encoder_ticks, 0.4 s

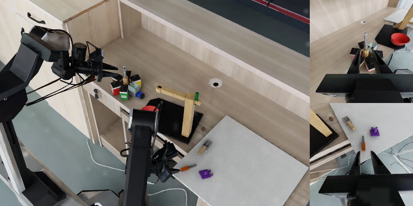R joints 36 147 -29 -69 -53 46, 337 -232 57, 71 -41 -57, -49 -87 1, 27. L joints 2 149 -56 -78 -43 19, 508 244 123, 70 -65 -29, -69 -72 -6, 30. Camera -151 -547 1073, 50 43 -75, 65 -76 0
2462,3718,1723,1262,1446,2571,27,2072,3748,1407,1157,1563,2264,30

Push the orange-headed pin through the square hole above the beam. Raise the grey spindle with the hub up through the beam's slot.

2462,3722,1723,1258,1447,2571,28,2064,3765,1400,1149,1575,2221,30
